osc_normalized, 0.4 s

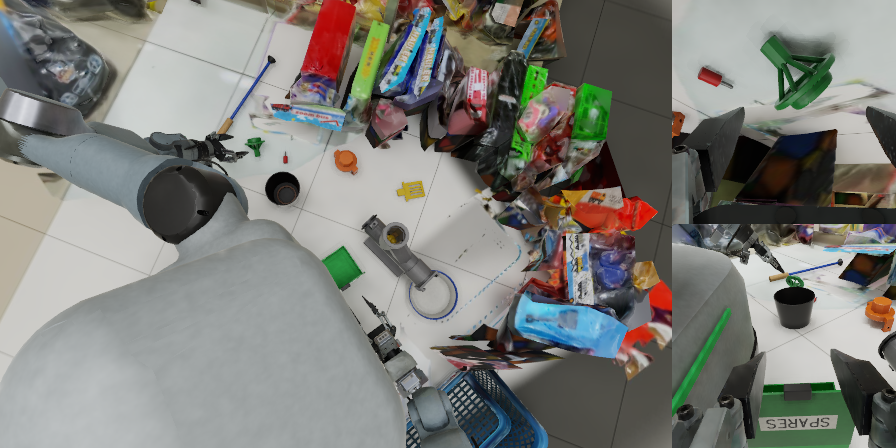R 128 -51 251, -6 95 -31, 100 7 0, 44. L 61 582 89, 66 8 -75, -22 97 -9, 78. Camera 109 29 1191, 8 14 -99, 86 -51 0

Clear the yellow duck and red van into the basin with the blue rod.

[0.000, 0.000, 0.000, 0.000, 0.000, 0.000, 0.13, -0.121, 0.251, -0.080, 0.044, 0.037, 0.177, -0.57]
